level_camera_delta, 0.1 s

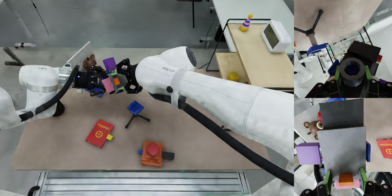R -115 619 473, -75 63 19, 38 65 -66, 59. L -152 678 512, 90 38 20, -6 -35 94, 47. Camera 879, 1 85 53, 100 -2 0

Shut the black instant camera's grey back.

R520483496500500500501 L502499499500500500460
